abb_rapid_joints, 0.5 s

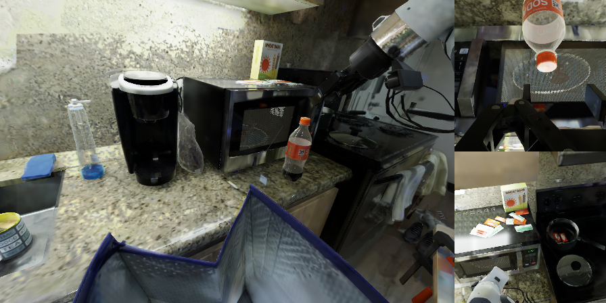R joints 3 -27 -2 -150 -27 160 37, 529 6 278, 61 -13 -78, 21 98 1, 60. Camera 338 583 365, 61 -66 -43, -71 -70 7
MoveAbsJ [3.2,-27.1,-2.2,-150.0,-27.2,159.8,37.0], vmax, fine, tool0;
g_MoveTo 60.2;

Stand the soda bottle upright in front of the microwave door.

MoveAbsJ [3.6,-27.6,-2.7,-150.5,-27.1,159.0,36.4], vmax, fine, tool0;
g_MoveTo 60.1;
